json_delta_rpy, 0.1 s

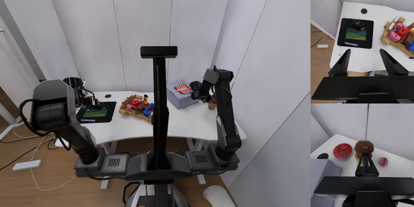R 427 -423 118, 40 -85 -35, -90 -43 1, 0. L 235 381 224, 75 11 -66, 15 -99 1, 81. Camera -367 25 673, 79 -2 -61, -3 -100 0

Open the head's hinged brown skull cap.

{"right": {"position": {"x": 2.3, "y": -4.8, "z": 4.6}}, "left": {"grip": 0.89}}
